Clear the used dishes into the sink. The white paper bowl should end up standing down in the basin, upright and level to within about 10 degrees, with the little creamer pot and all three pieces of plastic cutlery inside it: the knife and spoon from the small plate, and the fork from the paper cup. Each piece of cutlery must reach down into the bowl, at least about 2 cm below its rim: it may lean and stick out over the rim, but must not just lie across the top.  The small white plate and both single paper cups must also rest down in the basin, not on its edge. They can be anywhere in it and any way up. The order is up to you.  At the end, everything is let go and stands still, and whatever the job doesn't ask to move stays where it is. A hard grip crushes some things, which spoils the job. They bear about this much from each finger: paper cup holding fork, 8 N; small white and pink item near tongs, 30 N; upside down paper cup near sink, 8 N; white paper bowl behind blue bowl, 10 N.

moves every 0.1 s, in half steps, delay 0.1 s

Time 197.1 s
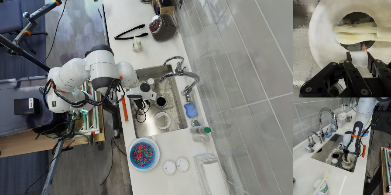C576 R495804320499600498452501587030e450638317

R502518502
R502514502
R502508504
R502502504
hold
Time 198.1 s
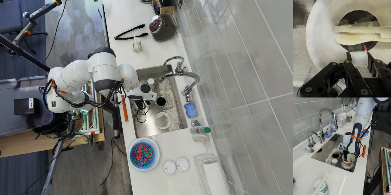C576 R496806321499600500451500587030e452641316

hold
R496500500
R496500500
R496500500
R496500498
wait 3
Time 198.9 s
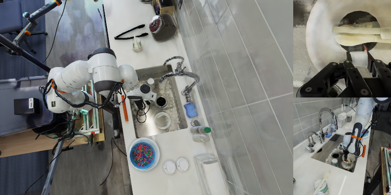C576 R495807321499600500451500587030e452641315

hold
hold
R500498500500500500514
R500498500500500500509
R500498500500500500509
hold
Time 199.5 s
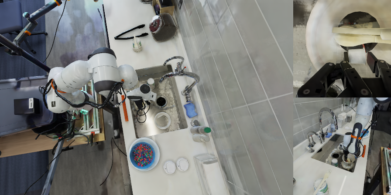C576 R495807321499600500451500587039e452640315

hold
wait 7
R500456500
R500412500
R493384511500490500500
R482370522498482502500
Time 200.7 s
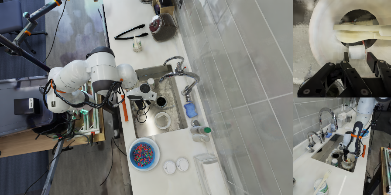C576 R497800321502600500450500586039e448635316

R462372549498472504500
R448380574498464506500
R439390595498460506500
R438398603498460506500
R440404607496460504500
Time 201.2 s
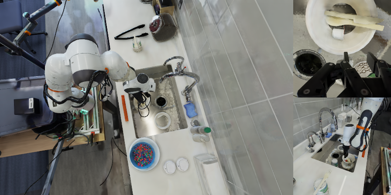C576 R492780335502600501432500574039e435619318

R444408605496462504500
R448408604496462504500
R454410604498464504500
R458408604498464504500
R462408603496462502500
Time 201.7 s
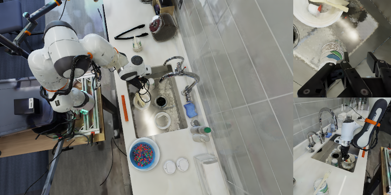C576 R483765357501600501416500554039e421610323

R468408603496462502500
R472408606496462502500
R481408610496462502500
R485408612496462502500
R489410613496462504500
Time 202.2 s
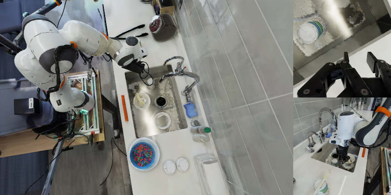C576 R478749378502600501405501532039e411604324

R493412615496462504500
R495414619496462504500
R497418621496462504500
R499430614496466504500
R500442604496468504500
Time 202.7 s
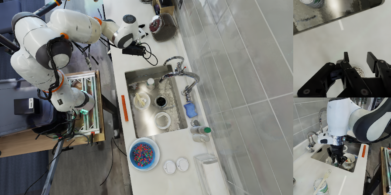C576 R476733400502600501400502508039e407603326

R501460592496474504500
R503478570496480504500
R505490562496484506500
R504496556496486506500
R502496554496488506500
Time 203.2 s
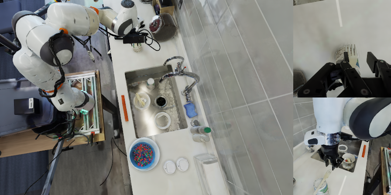C576 R476727412502600501400502495039e408604329

R502496552496488504500
R500496546496490504500
R499498540496492504500
R499498536496492504500
R501498534496492504500
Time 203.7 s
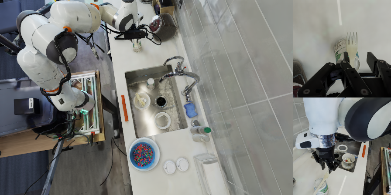C576 R475725418502600501401502489039e410606332

R501498534496494504500
R501498532496494506500
R500500526496496506500
R500502522498496504500
R499502518
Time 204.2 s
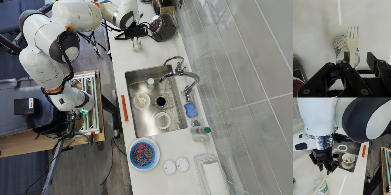C576 R476725420502600501401502487039e411607333

R499502516
R499502516
R499502516
R499502512
R499502508
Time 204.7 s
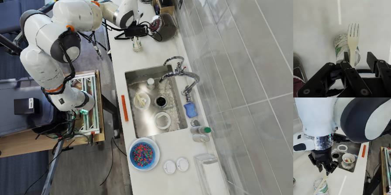C576 R475725422501600501401501486039e411607333

R500502504
hold
hold
hold
hold
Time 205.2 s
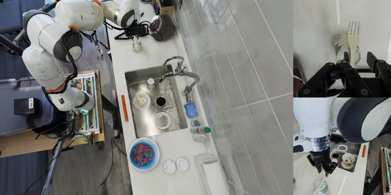C576 R476725423500600500401500485039e412608334

hold
R501520482500500500506
R504538470500500500506
R507550459
R509546465
R510544475
R507540485
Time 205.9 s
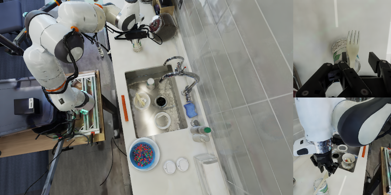C576 R476731418498600498401498485045e414609335

R505536492
R506534494
R508530495
R508528495
R508526495
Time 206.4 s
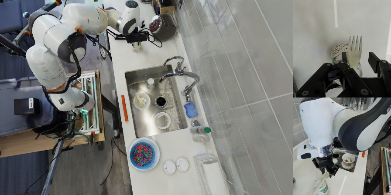C576 R476737417498600498401498485045e416610335

R508526493
R508522493
R506516496
R506510496
R506506498
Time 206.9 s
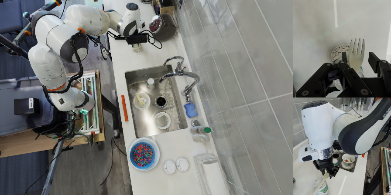C576 R476739417498600498401498485045e417611336

R506506498
R506506498
R504506496
R502502494
R500500496
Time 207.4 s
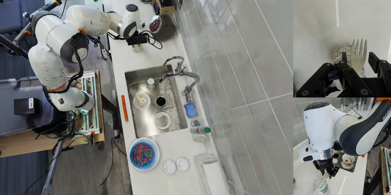C576 R477741417500600500401500484045e417611336

R500496498
R498494498
R498494498
R498494498
R498494498
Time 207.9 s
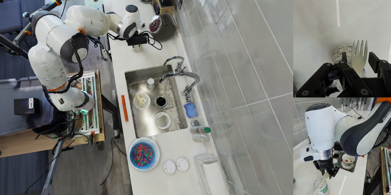C576 R477741417500600500401500485045e417611336

R498496498
hold
hold
hold
hold
